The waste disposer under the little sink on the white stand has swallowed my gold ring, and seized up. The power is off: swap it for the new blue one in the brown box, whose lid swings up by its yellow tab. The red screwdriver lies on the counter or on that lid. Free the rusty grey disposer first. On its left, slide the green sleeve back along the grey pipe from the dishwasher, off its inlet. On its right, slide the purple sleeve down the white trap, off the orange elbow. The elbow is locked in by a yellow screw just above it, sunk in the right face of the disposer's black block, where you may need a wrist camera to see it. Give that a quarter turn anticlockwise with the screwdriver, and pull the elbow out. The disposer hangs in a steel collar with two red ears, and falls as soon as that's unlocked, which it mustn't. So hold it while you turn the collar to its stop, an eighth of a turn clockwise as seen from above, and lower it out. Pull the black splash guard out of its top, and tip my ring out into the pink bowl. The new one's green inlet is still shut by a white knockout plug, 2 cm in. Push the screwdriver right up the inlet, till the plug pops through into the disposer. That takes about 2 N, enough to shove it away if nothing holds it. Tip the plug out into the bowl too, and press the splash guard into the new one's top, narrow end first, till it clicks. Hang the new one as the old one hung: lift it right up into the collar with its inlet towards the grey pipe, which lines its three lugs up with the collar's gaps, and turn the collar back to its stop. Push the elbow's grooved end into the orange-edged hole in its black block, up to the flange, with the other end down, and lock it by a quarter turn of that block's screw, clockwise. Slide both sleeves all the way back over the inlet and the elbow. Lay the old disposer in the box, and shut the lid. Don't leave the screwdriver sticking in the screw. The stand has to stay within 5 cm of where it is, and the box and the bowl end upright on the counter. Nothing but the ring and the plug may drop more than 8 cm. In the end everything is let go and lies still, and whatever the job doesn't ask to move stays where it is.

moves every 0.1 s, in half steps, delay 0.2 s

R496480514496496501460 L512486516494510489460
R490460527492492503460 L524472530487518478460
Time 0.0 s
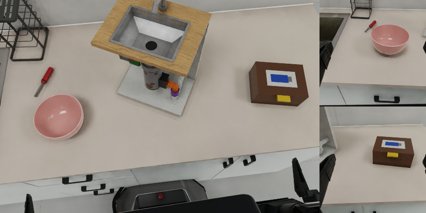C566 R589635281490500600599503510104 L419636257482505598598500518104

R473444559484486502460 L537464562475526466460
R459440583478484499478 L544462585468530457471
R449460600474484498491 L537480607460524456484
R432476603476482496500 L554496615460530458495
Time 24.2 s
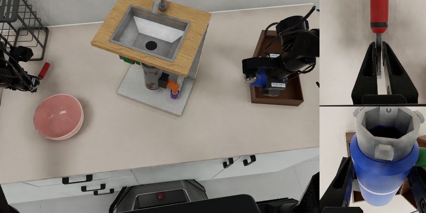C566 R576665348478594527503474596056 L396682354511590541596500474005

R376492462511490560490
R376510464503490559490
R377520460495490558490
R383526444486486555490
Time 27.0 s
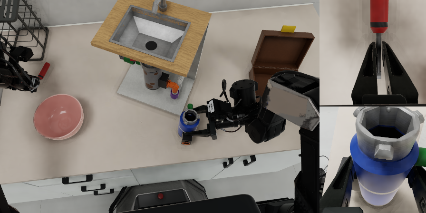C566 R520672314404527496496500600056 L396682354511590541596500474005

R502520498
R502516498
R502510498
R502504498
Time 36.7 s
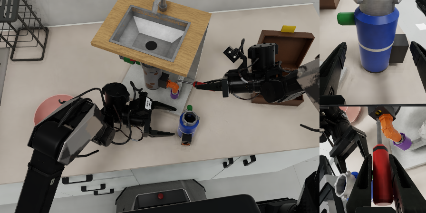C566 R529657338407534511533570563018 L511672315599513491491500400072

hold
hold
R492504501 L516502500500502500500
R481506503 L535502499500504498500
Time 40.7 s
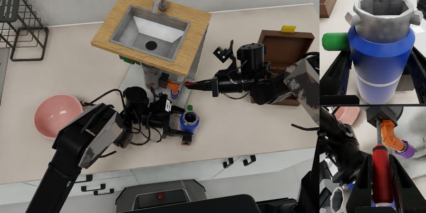C566 R522660339407534511533570563018 L525672314599510488488499401056

R487500504
R492500503
R495498503
R497498504
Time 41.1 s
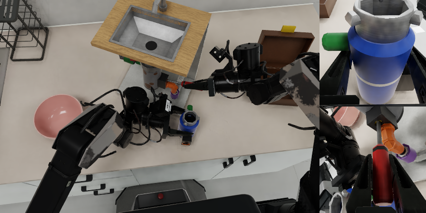C566 R521660339407534511533570563018 L525672314599510488488499401056

R497498504
R500500500
hold
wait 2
R500498502513494492490
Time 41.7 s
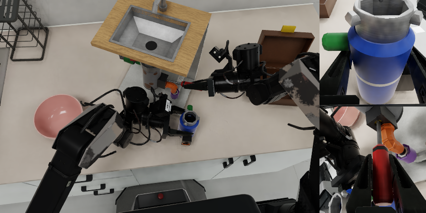C566 R521660339407534511533570563018 L525672314599510488488499401056

R497496504524490485490
R497494506539488480490
R495494505552486475490
R496496501558488476490
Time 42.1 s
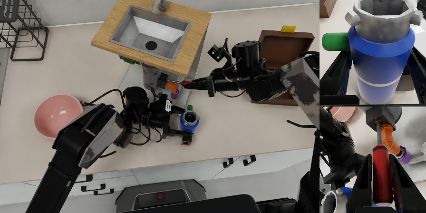C566 R521660340409540512534554577018 L525672314599510488488499401056

R496498497559488480490
R494500497561488481490
R494500497561488481490
R495500495559488482490
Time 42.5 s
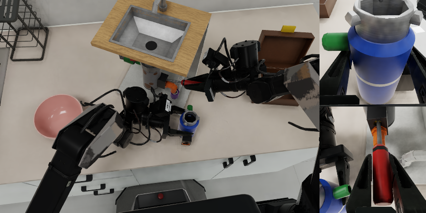C566 R521660341415546524532510594018 L525672314599510488488499401056

R495500495559488482490
R493502493561488481490
R493504493559488480490
R493506493559486482490
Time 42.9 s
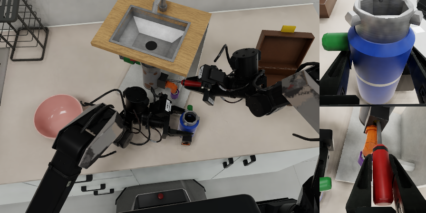C566 R521659342419544538523463590018 L525672314599510488488499401056

R493506491559486482490
R495508493547490485490
R493508491534490489490
R493508491517492492490 L500480498
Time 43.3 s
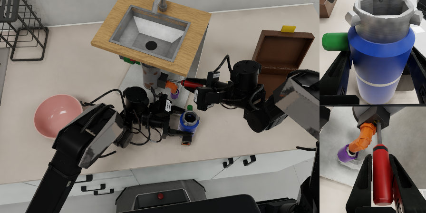C566 R522659342421536550510427568018 L525672314599510488488499401056

R492508489505494497490 L500458498
R494504489488498502490 L500444498
R498502490475500506490 L500430502
R510500487477498505490 L500450502
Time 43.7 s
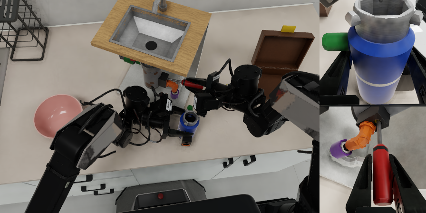C566 R522659342421534552509424564018 L525669313598512487488496401056

R522498485483498504490 L500474502
R532498487490500501490 L500490502
R536498487 L498492500
R524496491 L500492500
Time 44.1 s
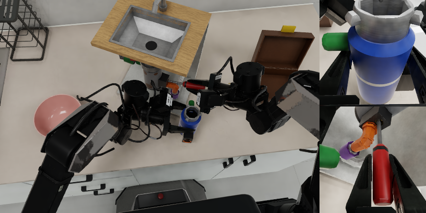C566 R524659340420538547511432573018 L525664313599511488488497401056

R510496498 L500492502
R502498498 L500490502
L500492502
R502498498 L500494502
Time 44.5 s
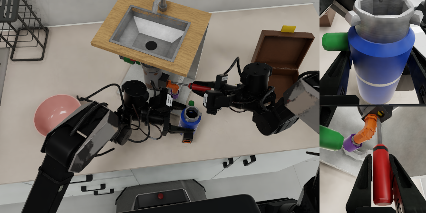C566 R527659339420538547511433573018 L525664313599511488488497401056

L500496502
hold
hold
hold
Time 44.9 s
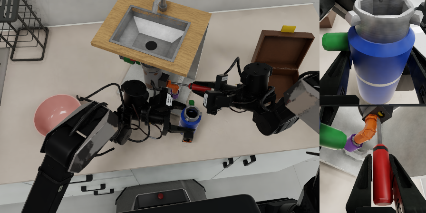C566 R527659339420538546510433573018 L525663314599511488488498401056

hold
L484492516509492507490
L467486530518484515490
L436474535526476530490
L417472530532474541490
L398472503531484549490
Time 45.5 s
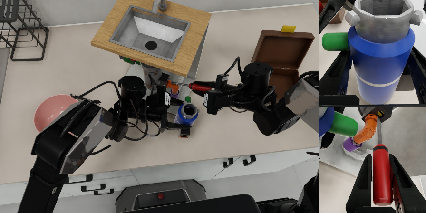C566 R527659339420538546510433573018 L520662318597524500497511401056

L391480482530494555490
L395492456526504558490
L406500442524514558490
R518498487502498500490 L427508433518526553490
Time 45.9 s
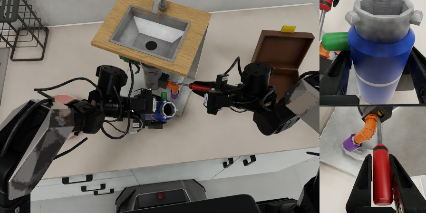C566 R527659339420538546510433573018 L499659317580558516493535407056

R536496475502494498490 L444514429517532551490
R514502431501472494490 L465522436515538549490
R482506392501452492490 L483526439513546546490
R468508372501444494490 L498534447512550542490
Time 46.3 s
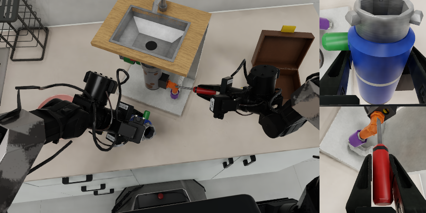C566 R531659333417539539502431573018 L486662304556582511458540419056

R471504370503444496490 L505536450510550540490
R473500379502450500490 L505536452510552540490
R473498383499454504490 L503534452508556540490
R461504421500474502490 L502524462506546531490
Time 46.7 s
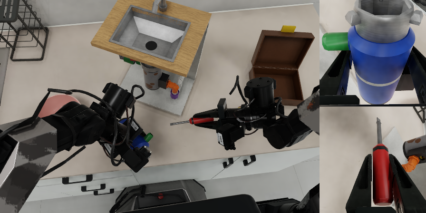C566 R525660307409541505472430566018 L485668295532595505421529446056

R450512456498490500490 L500518472502534525490
R464510481 L498510484500518514490
R487510490 L499508492497506504490
R498506500 L497506495
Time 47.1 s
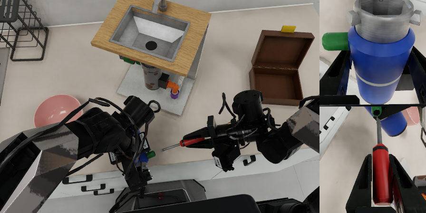C566 R517660296408539493465429562018 L485670290517598503407517468056

L497506495
L497506495
L497506495
L497506495
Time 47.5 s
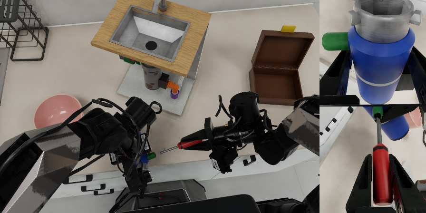C566 R517661296408540493465430562018 L485670290517598503407518469056

L497504495
hold
hold
hold
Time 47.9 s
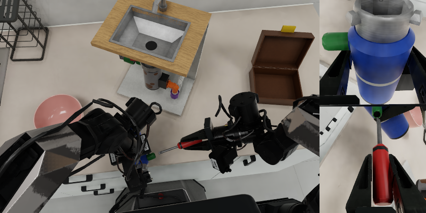C566 R517661296408540493465430562018 L485671289517599502406517469056

hold
R496502497
R491506493
R493506493
R497504495
hold
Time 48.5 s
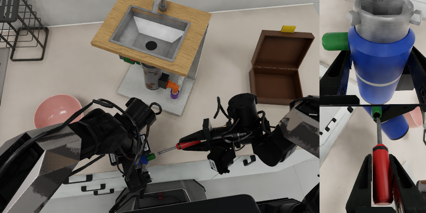C566 R516662295408540493465430562018 L485671289517599502406517469056

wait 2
R494500501
R488502500
R488502498
R486502498
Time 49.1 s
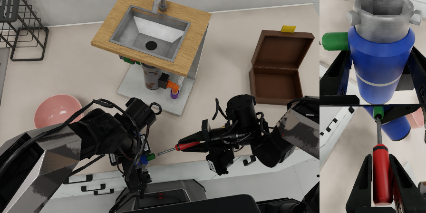C566 R515662295409540494465430563018 L485671289517599502406517469056

R486502498
R486502496
R486502496
R486502496
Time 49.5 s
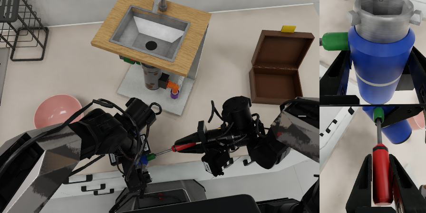C566 R512663294409540494465430563018 L485671289517599502406517469056

R486502498
R486500498
R486500496
R486500496
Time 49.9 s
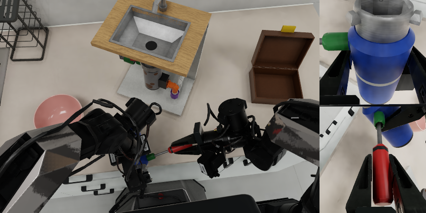C566 R510663294409540493465430563018 L485671289517599502406517469056

R486502496
R486502496
R486502498 L503498505
R484502496 L503498505
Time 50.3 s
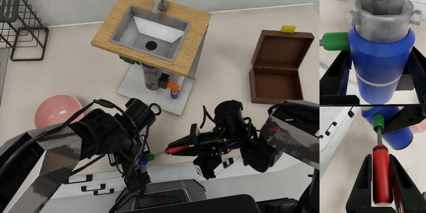C566 R508664293409540494465430563018 L484671289516599502406515469056

R484502496 L504498503
R486500496
R486500498
R484500498
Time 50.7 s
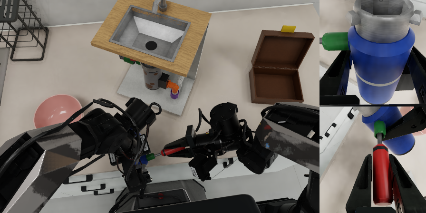C566 R505664292409540493465430563018 L485671290516599502406516469056

R486502496
R492500499
hold
R504498503
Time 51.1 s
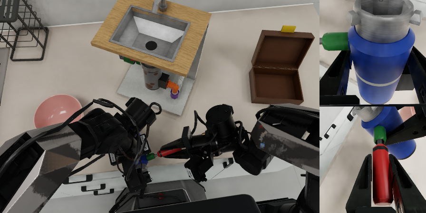C566 R503664291409540493465430562018 L485671290517599502406516469056

R512498504
R514496504
R516496504
R516494504
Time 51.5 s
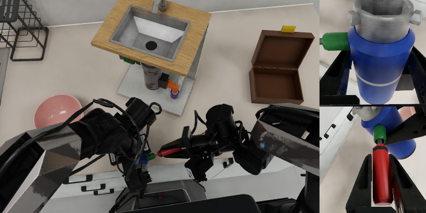C566 R504665292409540494465430563018 L485671290516599502406516469056

R514494504
R513494506
R516494504
R513494506
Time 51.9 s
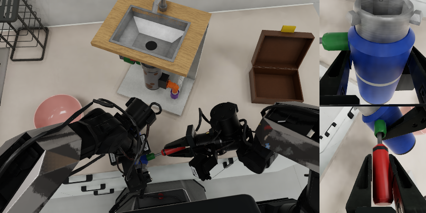C566 R506664293409540493465430562018 L485671290516599502406516469056

R514494504
R516494504
R514494504
R513494506
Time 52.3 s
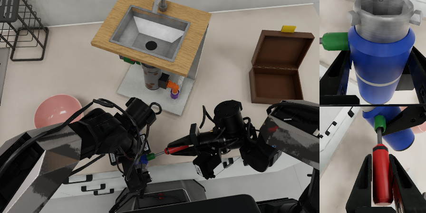C566 R509664293409540493465430562018 L485671290517599502406516469056

R516494504
R514494504
R514494504
R514494504
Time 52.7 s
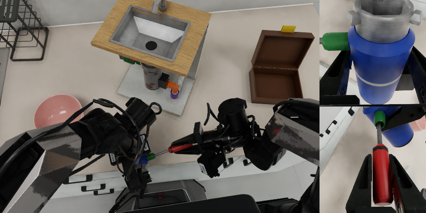C566 R511663294409540494465430563018 L485671290517599502406516469056

R513494506
R508496503
R504496501
R502496500
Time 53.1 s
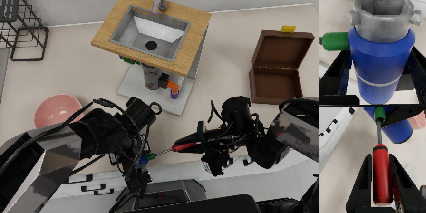C566 R513663295409540494465430563018 L485671290517599502406516469056

R502496500
hold
hold
hold
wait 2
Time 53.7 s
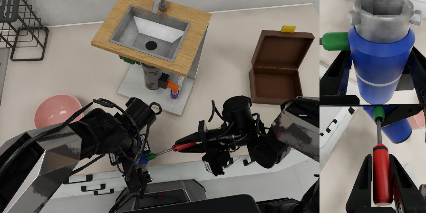C566 R513662295409540493465430563018 L485671290517599502406516469056

hold
R525494510 L474494514499486504490
R550488517502500500490 L450488527499472508490
R563500527488506500490 L413480542500454512490
R562512529474508498490 L392472547500446512490
R545542523454512495490 L379470541500442514490
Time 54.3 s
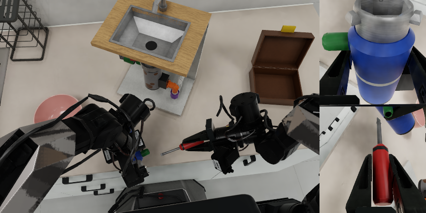C566 R521661297408539491465432564018 L476670293511599503413511453056

R528562516438516493490 L376470534500440514490
R519576505430514492490 L377472528501440510490
R520574503430514494490 L377472528501440508490
R520574501434514496490 L376478532506440501490
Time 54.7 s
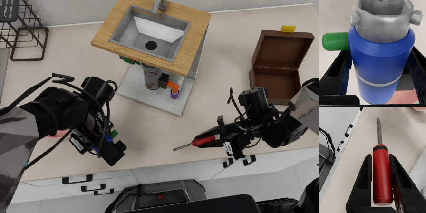C566 R528670299409538485470461587018 L453665300500600504438504421056

R520576499436514497490 L379486541511440496490
R515574496456510496490 L378494545515442492490
R508570497478506497490 L382500549520448489490
R502542498492502499490 L380502549524452489490
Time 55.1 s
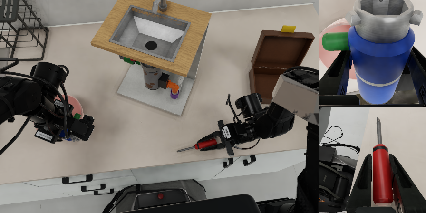C566 R532684299408532479477499597018 L429662308499600510475509404056

R501520496 L378504545526456490490
R500506498 L396502531521466493490
R500502500 L416502520517472494490
L456502508508486497490
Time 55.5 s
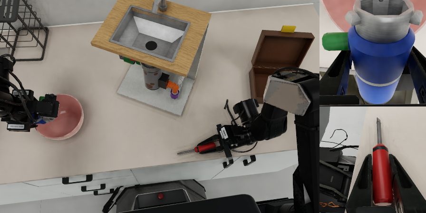C566 R532689299407531479478502598018 L407662317500596527504527404056

L484502502
hold
hold
hold
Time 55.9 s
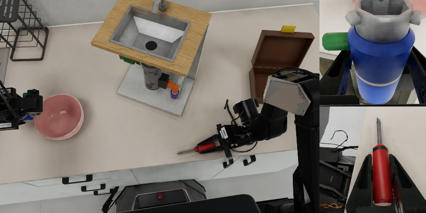C566 R532689299407531479478502598018 L402662319500595530511530405056

hold
R500502498500500500525 L502488502497504522490
R500502500500500500525 L503476507493508546490
R500500500500500500517 L514466512496512552490
L516464513499512550490
L517468511497512550490
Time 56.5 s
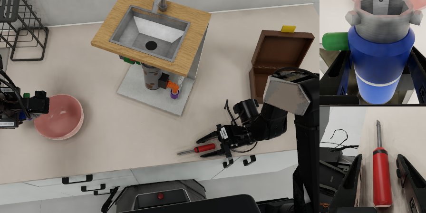C566 R532689299408532479478502598042 L402659319477594527500527404056

L519472511496512552490
R506484503 L523474509498510552490
R511466506500500498500 L525478508501510551490
R497464510489498478500 L528480504501508551490
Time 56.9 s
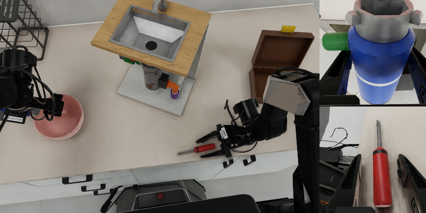C566 R533689298408532478478504597042 L404653321445579527484522404056

R480470511480494459500 L528482502500508553490
R456484508480494446490 L532484503500508553490
R445496506481500439490 L532484503502508553490
R437492499489504438495 L534488501502508553490
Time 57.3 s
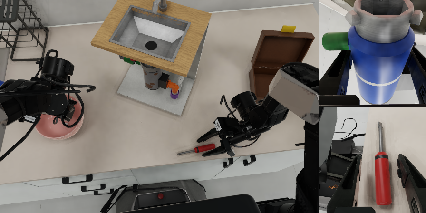C566 R531685300419552471482525595037 L408648321421552531472515405056

R436484497495510437500 L535490497504506553490
R432466492505518440500 L523498497502504531490
R429454488510524443500 L508504499499502508490
R433442486519530452500
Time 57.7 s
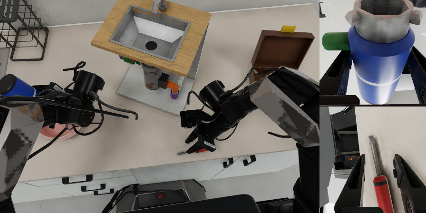C566 R520684300449582473510536593033 L414646321410524536464507407056

R439440489526536457500 L498496500
R454446499533544466500 L498496498
R458456508536546475500 L498496498
R472470524537548481500 L498496500
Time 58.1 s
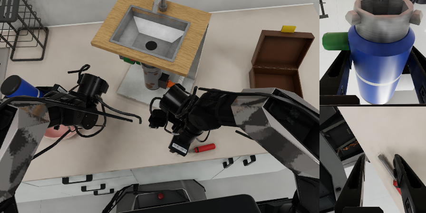C566 R510674299476597500547512587033 L415646321410524536464507407056

R478482537540550488500
R490504551540552492500
R497516560539552494500
R501518565541552498500
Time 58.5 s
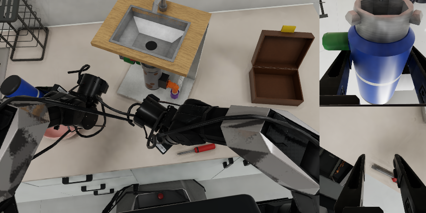C566 R507670307493594533577484561033 L414646321410523536464507407056

R503518565542552502500
R503512559546550507500
R504508555547546507500
R503504549549542511500
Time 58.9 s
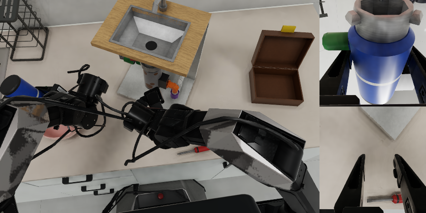C566 R508672321511579561594473518033 L414646321410523536464507407056

R501500545551542514500
R502496539554538516500
R501494535556534518500
R501496522544524515500
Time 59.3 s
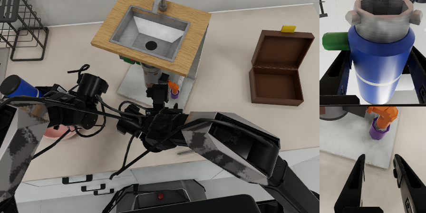C566 R510670331527553581596484478033 L414646321410523536464507407056

R500498514535516511500
R497498506519508507500
R496502501
hold
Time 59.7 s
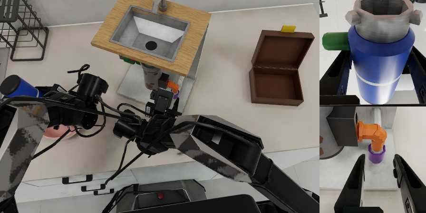C566 R510669334535534587593500463033 L414646321410523536464507407056

hold
hold
R504504511504504499500
R511508522508510497500
R514514528507510497500
